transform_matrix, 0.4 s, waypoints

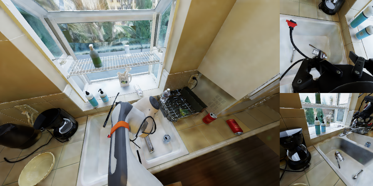R 566 68 157, 27 58 -77, 96 -6 29, 88. Camera 275 -27 723, 66 -12 -74, -19 -98 0
matrix: -0.123 0.955 0.270 0.566 0.812 -0.059 0.581 0.068 0.570 0.290 -0.768 0.157; gripper: 0.088

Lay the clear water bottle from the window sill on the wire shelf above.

matrix: 0.439 0.724 0.532 0.702 0.360 -0.684 0.634 -0.045 0.823 -0.086 -0.561 0.143
